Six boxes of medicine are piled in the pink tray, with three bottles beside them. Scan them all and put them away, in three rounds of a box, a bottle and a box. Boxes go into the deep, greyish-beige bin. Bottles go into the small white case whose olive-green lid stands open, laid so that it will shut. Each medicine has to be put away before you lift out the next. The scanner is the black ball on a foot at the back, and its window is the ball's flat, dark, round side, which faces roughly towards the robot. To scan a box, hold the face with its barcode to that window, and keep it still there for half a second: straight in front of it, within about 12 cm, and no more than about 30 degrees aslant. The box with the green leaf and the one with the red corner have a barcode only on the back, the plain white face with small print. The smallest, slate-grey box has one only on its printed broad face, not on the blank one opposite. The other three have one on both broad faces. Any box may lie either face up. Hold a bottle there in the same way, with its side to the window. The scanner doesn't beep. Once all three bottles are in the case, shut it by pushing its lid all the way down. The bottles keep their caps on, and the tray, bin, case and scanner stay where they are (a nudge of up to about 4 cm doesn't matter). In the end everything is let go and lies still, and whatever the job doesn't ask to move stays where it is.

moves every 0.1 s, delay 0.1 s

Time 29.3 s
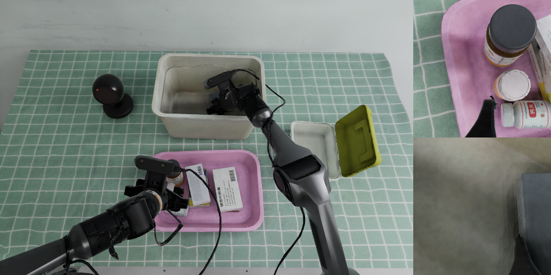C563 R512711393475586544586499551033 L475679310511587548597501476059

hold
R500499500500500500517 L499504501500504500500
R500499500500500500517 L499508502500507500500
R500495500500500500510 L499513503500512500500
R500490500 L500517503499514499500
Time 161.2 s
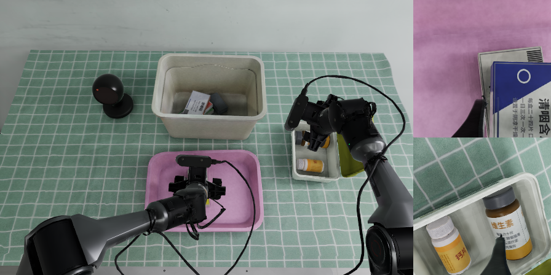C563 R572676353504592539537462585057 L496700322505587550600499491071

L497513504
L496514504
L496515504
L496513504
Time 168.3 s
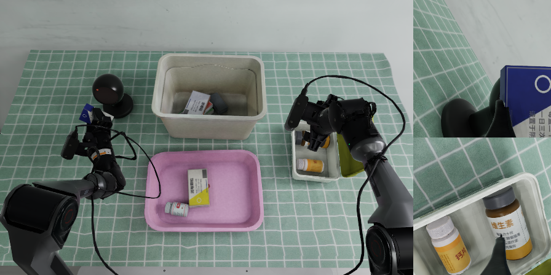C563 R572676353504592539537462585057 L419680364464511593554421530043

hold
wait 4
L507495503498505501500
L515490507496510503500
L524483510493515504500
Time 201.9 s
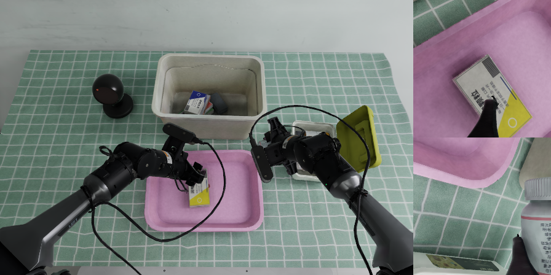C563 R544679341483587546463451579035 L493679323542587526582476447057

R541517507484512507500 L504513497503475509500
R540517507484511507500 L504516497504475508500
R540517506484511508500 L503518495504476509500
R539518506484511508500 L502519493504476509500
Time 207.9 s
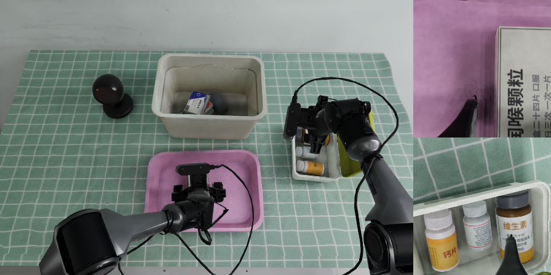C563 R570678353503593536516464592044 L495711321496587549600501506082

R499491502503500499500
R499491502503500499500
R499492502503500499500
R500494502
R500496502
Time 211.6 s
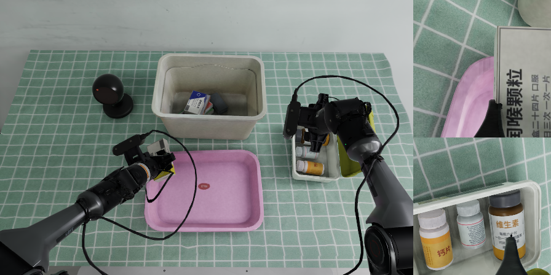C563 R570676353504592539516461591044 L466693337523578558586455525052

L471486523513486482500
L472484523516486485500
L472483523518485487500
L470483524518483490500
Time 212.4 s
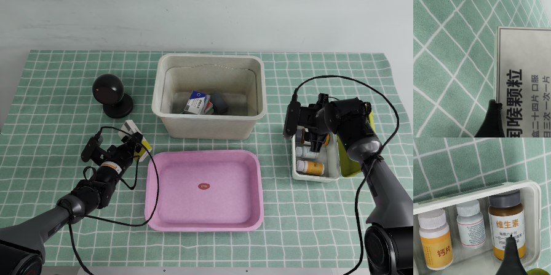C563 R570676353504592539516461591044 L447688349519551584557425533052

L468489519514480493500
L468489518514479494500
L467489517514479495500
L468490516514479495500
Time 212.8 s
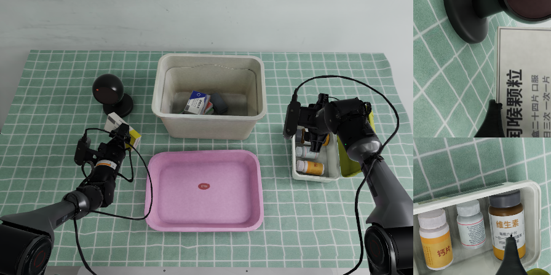C563 R570676353504592539516461591044 L438687355503538593543416533052

L470489516514479495500
L480488513511485497500
L483488512510487497500
L485489511510488497500
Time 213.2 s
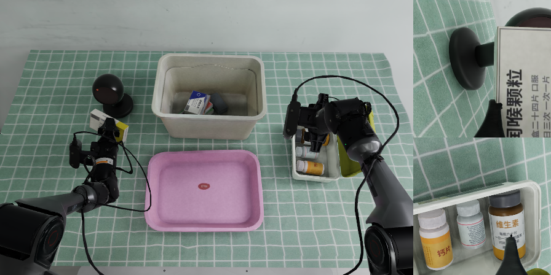C563 R570676353504592539516461591044 L428686359485528595532411531052

L486490511510489497500
L489491508508491498500
L491491507507492498500
L492491507506492498500
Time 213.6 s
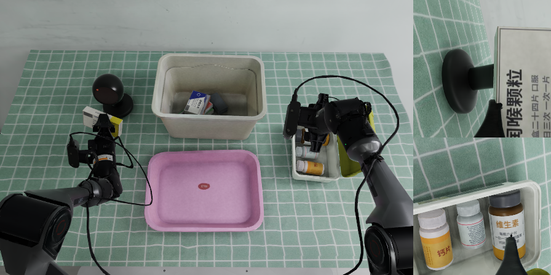C563 R570676353504592539516461591044 L424685361475522595527408528052

L492492507506492498500
L492492506506493499500
L492492506507493499500
L494493505506494499500
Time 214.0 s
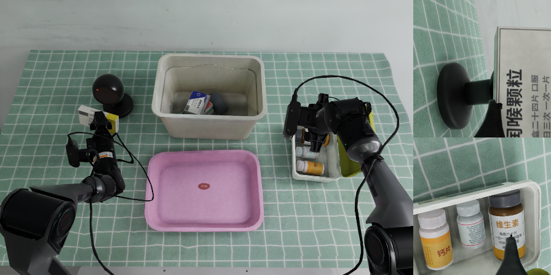C563 R570676353504592539516461591044 L421684363469518593523406526052

L497493504505496499500
L499494503503498500500
L501494502
L501494502
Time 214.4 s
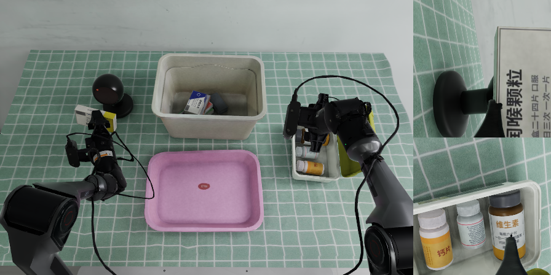C563 R570676353504592539516461591044 L420684363465516592521405524052

L501494502
L501495502
L501497501
hold
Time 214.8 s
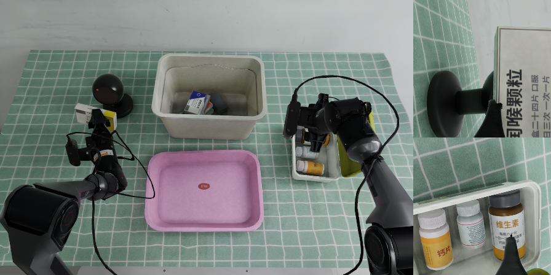C563 R570676353504592539516461591044 L420683364465515593521405523052

hold
hold
hold
hold
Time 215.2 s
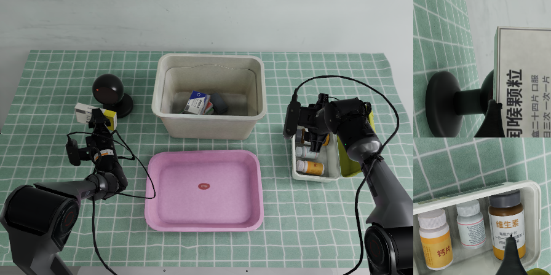C563 R570676353504592539516461591044 L420682364465514593521405523052

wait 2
R500500500500500500495 L506495503498505502500
R500500500500500500495 L512490506495509504500
R507496499500504503490 L520483509492515507500
R515493497500508507490 L526477511491519509500
R523488496501513510490 L528475511491521510500
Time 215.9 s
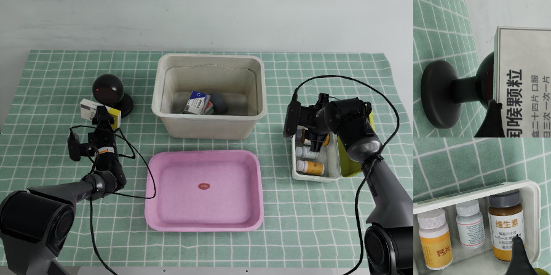C563 R571676354504592539517461590034 L425680366474518595528407525052

R529485494501517513490 L529475510490521510500
R531482492501518515490 L529476509489521511500
R531482491501519516490 L529476509489521512500
R531482491501519516490 L528476508489522512500
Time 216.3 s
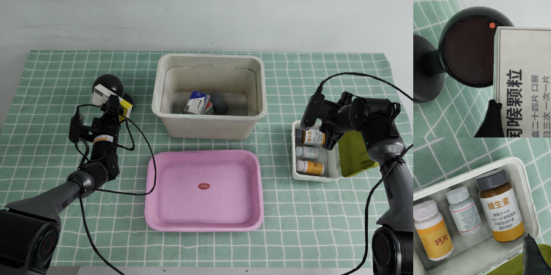C563 R580672353499591541538462584018 L434672370493526596544414526052

R530483491501519516492 L528475507489521512500
R530484491501519516494 L528475506489520513500
R530484491501519516495 L528475505489520514500
R530484491502518516495 L528476505489519515500
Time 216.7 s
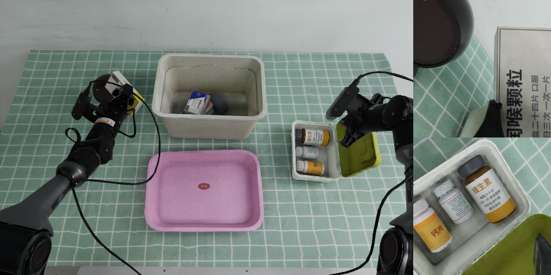C563 R592667351494590544561468572003 L445665374512537592560423523052

R530485491502518517500 L528477504489518515500
R529487491502518517500 L531481504488518515500
R529489492502518517500 L535488505487518516500
R529494492502518517500 L538498506487517517500
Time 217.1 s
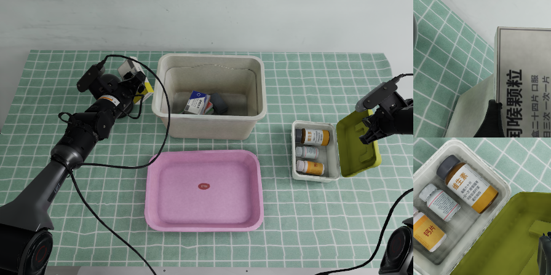C563 R603662349490587549580477556000 L454655377523548585575436516052

R529499493502518517505 L538505506488516518500
R529505494501518518500 L537512506489515519500
R528509494501517518500 L536517507490515520500
R525514494500517518500 L533523507491514520500
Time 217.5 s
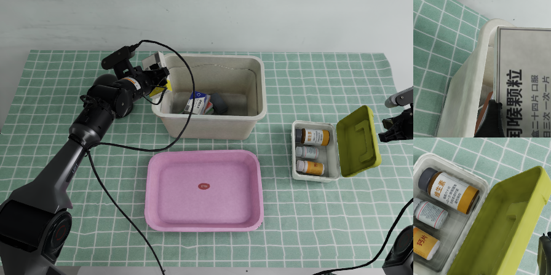C563 R614661346488583555592490537000 L469655381528561574588452507052

R522517494500517519500 L530526506491514521500
R516524495500517519500 L528529506492513521500
R513528495500517520500 L526530505492513521500
R506530497500517519500 L524531505493512520500
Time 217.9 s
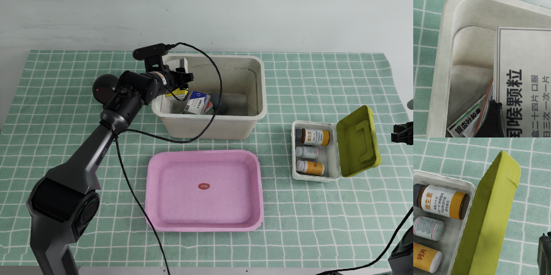C563 R621665344484580558598506518000 L481664384525572564596472494052

R502531498500518520500 L522532504493511520500
R495529499500517519500 L518534503494510518500
R493526500500515517500 L513534502494508516500
R493519500500511513500 L506525501495505511500
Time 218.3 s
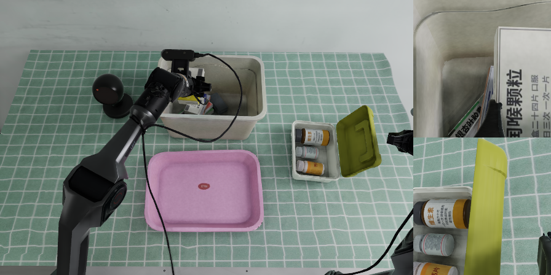C563 R621674344480576562597525500000 L490675386519580557598490481052

R496512500500506508500 L500521500495503508500
R498507499500503505500 L497518500496502506500
R498505499500501503500 L497516500496501505500
R498505498 L497514499496500505500
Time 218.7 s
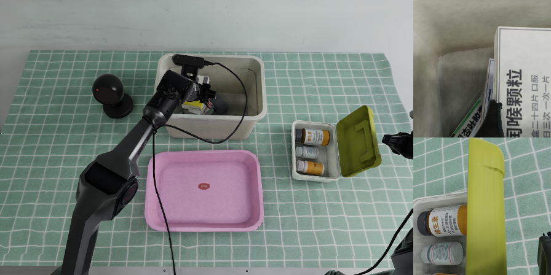C563 R620677344480574564595531494000 L493683387515584552597497476052

R499505498 L496510498497500504500
R499505498 L496508497497500503500
R499504499 L495506498498499502500
R500503499 L495508498497499502500
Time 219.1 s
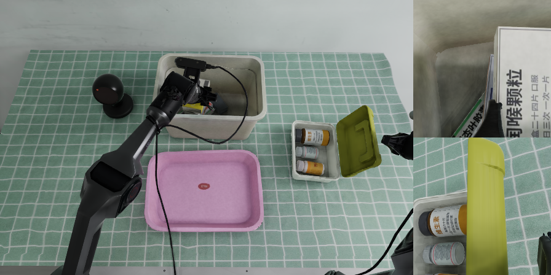C563 R620677344479574564594533493000 L493687387514585550597499475052

L495509498497499502500
L495509498497499502500
L495506497497499502500
L495502497
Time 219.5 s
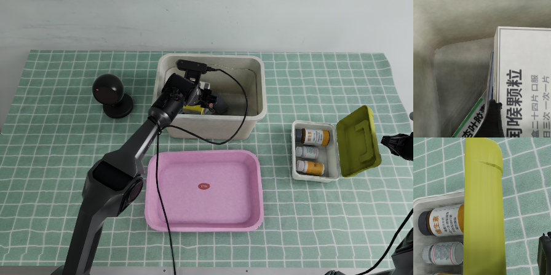C563 R620678344479574564594533493000 L493690387513586549597500474052

L495500498
L495499498
L495499498
L495499497
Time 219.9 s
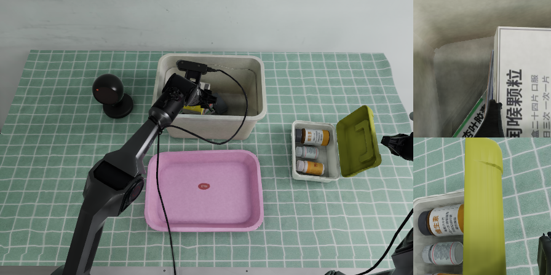C563 R620678344479574564594533493000 L493690387513587548597500474052

L496499498
L497498499
L498498500
L499498500
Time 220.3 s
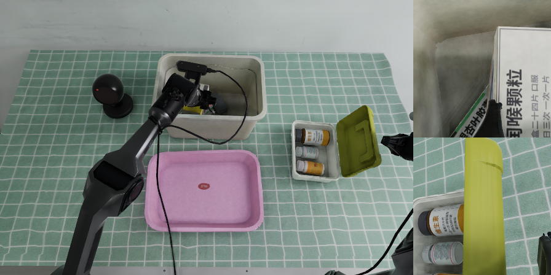C563 R620678344479574564594533493000 L492691386512588547597501475052

hold
hold
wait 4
R495498500500500500490 L499499500501499500523
R491496500 L499499500501499500523
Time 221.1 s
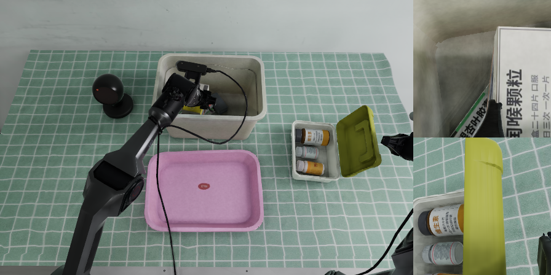C563 R620678344479574564594533493000 L492691386512588547597501475057

R483493500 L500491501503500499513
R478488501500500499500 L501484502504500498500
R473484502500500497500 L500473500507501497500
R471484502500501496500 L499466497508502496500
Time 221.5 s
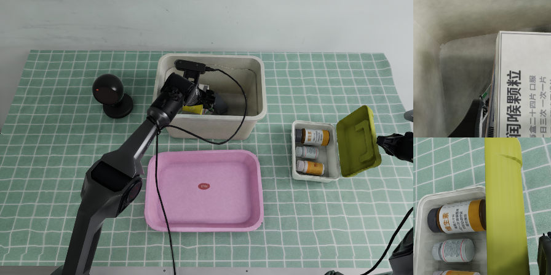C563 R615677344478574563594534493000 L492688386512587549597501475074

R470486502500501495500 L496462493510505496500
R468488502501500496500 L494461490510508497500
R467491502500500496500 L493463485510511497500
R467493502500500496500 L490464484510511497500
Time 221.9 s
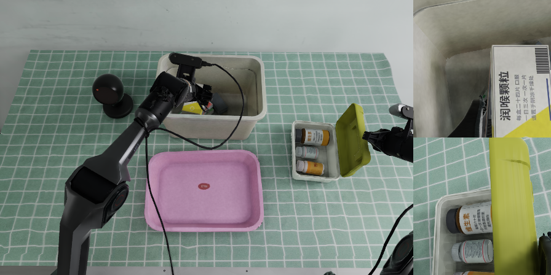C563 R606673345481575563595530492000 L490675383518581556595500470074

R467496502498499496500 L488466482510512496500
R468499502496499496500 L488467480511512497500
R468502502495499496500 L488470480511511497500
R469504501494499496500 L489472481511510497500
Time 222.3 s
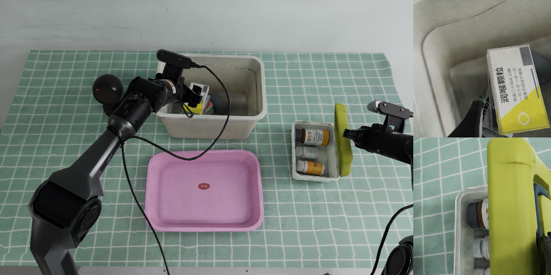C563 R595674346483579560596527492000 L486663376528574561591501458074

R471506502494499496500 L494481489507507498500
R472508502494499496500 L498491496504504498500
R474511503494499496500
R475515504494499496500 L501502501
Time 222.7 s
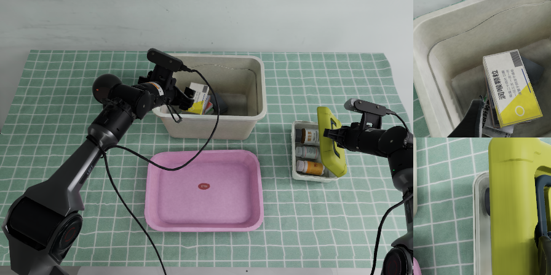C563 R585677346485584552597523492000 L483657372534568564587503451074

R478518505494499496500
R480520505494499496500
R482522505495499496500
R484522505495499496500
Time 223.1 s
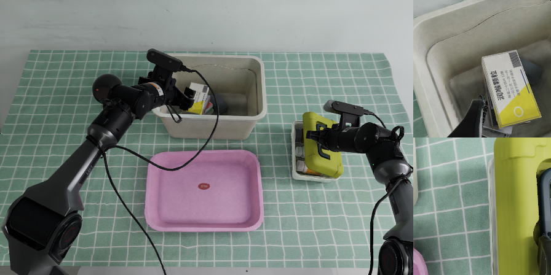C563 R578684346486589544598519491000 L483657372535568564587502451074

R490515504497499497500
R493514503497500497500
R494513503498499497500
R494512504498499497500
